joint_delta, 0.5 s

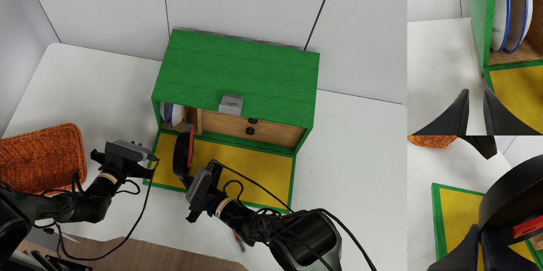R joints 45 120 -40 -16 -57 -31, 296 57 87, 49 81 -32, 81 -29 51, 3. L joints -25 93 -19 -24 -45 11, 344 202 119, 87 -13 -47, -15 -99 0, 14. Camera 12 -48 990, 42 8 -91, 20 -98 0

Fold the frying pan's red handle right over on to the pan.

R524515490533488538497 L498499494502486498501
